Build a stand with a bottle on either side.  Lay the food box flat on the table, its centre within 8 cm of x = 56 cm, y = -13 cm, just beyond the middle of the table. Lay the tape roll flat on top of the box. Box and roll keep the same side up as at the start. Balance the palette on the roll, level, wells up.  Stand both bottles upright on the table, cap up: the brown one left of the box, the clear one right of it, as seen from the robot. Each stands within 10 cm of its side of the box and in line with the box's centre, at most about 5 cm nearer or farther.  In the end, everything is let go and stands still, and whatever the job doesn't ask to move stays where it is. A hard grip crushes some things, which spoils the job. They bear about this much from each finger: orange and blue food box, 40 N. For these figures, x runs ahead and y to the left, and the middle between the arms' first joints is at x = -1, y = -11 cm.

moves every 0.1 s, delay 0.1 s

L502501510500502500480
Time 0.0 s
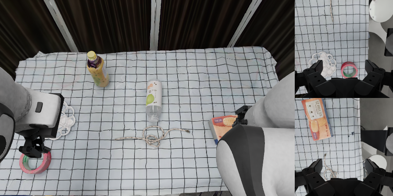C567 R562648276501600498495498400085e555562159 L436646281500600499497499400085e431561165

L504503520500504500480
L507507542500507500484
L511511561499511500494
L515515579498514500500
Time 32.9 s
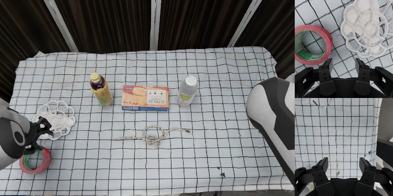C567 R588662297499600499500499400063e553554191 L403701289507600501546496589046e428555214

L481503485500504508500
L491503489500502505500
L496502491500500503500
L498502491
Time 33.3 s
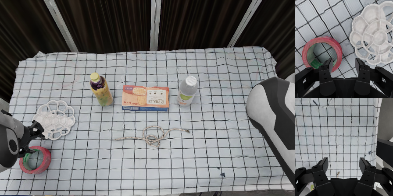C567 R588662297499600499500499400063e553554191 L399702288502600501550498587046e428555213

L498502492
L498502492
L498502492
L498501494
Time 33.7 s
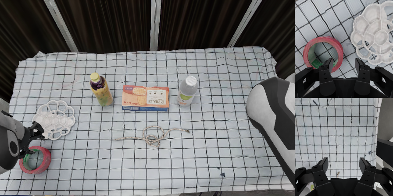C567 R588662297499600499500499400063e553554191 L399702286501600501550499587046e428555213

L498501497
hold
hold
hold
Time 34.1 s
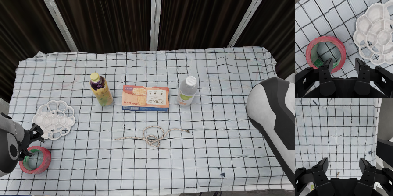C567 R588662297499600499500499400063e553554191 L398702285500600501549500587046e428555213

hold
L499508501
L498516501
L497527501
L498536500
L499537501
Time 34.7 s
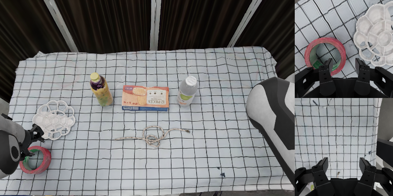C567 R588662297499600499500499400063e553554191 L397706285499600502549499587046e426555216

L500535501
L499528502
L499523504
L498516505
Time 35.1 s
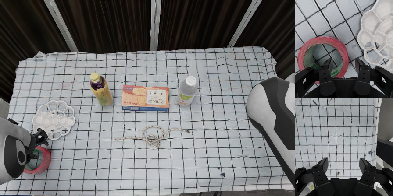C567 R588662297499600499500499400063e553554191 L398714284499600501549499587046e422557223

L498511506
L498507506
L498505506
L498505506499500500460
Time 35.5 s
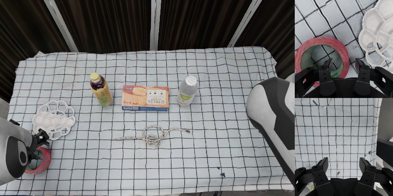C567 R588662297499600499500499400063e553554191 L397715284500600501549499587046e420559226

L499505504499500500460
L500504503499500500460
L501503502499500500467
L502501501499500500478
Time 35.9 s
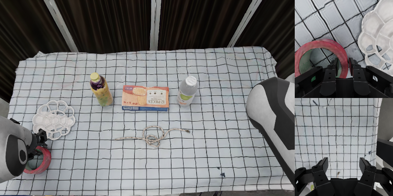C567 R588662297499600499500499400063e553554191 L397716286499600500549500587014e419559227

L502500500500500500486
L502490499500500500486
L502481499500500500486
L502466499
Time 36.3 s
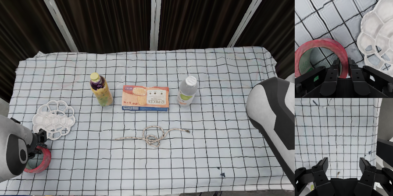C567 R588662297499600499500499400063e553554191 L397716286499600500549500587014e420559226

L501453498
L502451498
L503455497
L505468495
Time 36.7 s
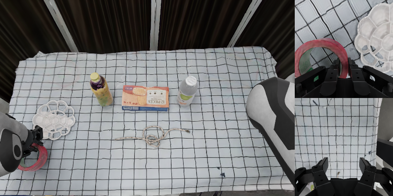C567 R588662297499600499500499400063e553554191 L396706287498600500549501587014e424556219

L506480493
L506489492
L506493491
L505494493
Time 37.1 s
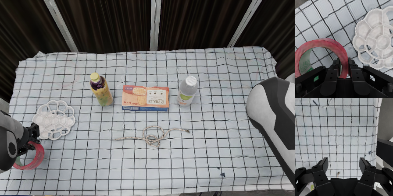C567 R588662297499600499500499400063e553554191 L396702287499600500549501587014e427555214

L504495496
L502496498
L500498500
hold
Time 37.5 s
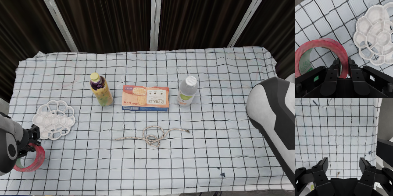C567 R588662297499600499500499400063e553554191 L398701285499600501549500587014e428554212

hold
L499502501
L499502501
L499502501
L499502501
L499502501
L499502501
L499502501
L510501504499506500490
L521499507500512500490
L544498512500523500490
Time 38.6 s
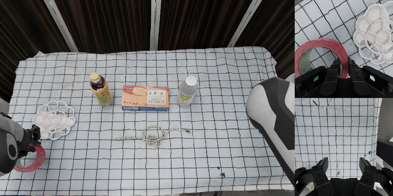C567 R588662297499600499500499400063e553554191 L399701286499600500553500585014e429554211

L563496516500531500490
L580494519500538500490
L587493519500542500490
L588491519500544500490
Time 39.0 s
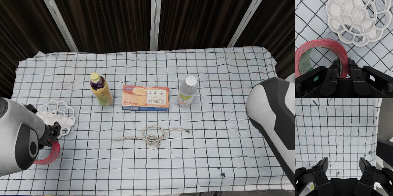C567 R588662297499600499500499400063e553554191 L421701291499600500579501561014e432554212

L586490521500545500490
L585490523500545500490
L585492525500545499490
L585494527499546499490
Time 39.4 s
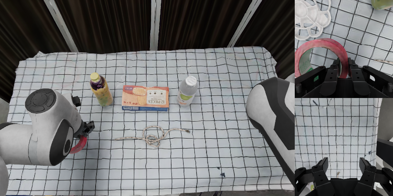C567 R588662297499600499500499400063e553554191 L448698296499600501598501518014e436555214

L584496530499546500490
L583498534499546500490
L581499538499547501490
L579499545499548501490
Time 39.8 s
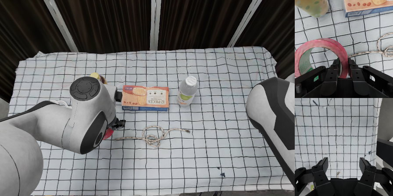C567 R588662297499600499500499400063e553554191 L474696303501600501596500471014e440557221

L576500551499548501490
L568502560499546501490
L560504567499544501490
L546515562499536502490
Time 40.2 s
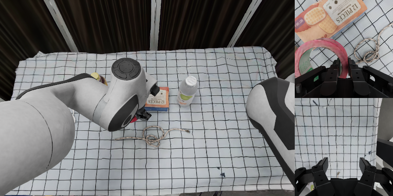C567 R588662297499600499500499400063e553554191 L496694316502600501571500429014e442563235

L536526554499529502490
L522533537500519502490
L511534524500511502490
L503528515501506503490
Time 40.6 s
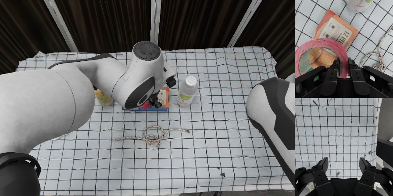C567 R588662297499600499500499400063e553554191 L505701326502600499553498415014e444571249

L500521512502503503490
L500510511503502502490
L500504511504502502490
L500502510504502502490
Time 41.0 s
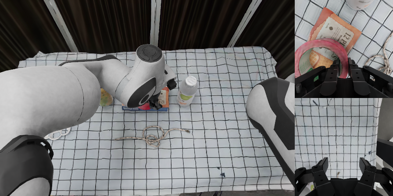C567 R588662297499600499500499400063e553554191 L505706327502600497552497414014e445574253

L499502509504502502490
L499502509504501501490
L499502509504501501490
L500502507503501501490
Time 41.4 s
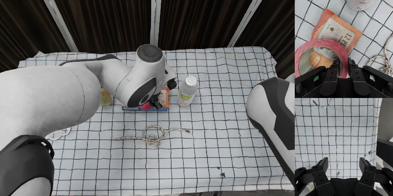C567 R588662297499600499500499400063e553554191 L504706328501600499551498414014e445575253

L500501504
L501500502
hold
hold
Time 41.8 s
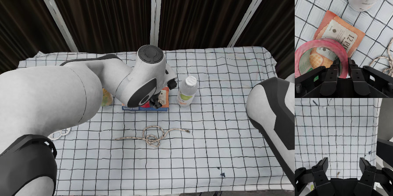C567 R588662297499600499500499400063e553554191 L505706329500600500550500413014e446575254

hold
hold
L500500500500499500528
L500500500500500500528
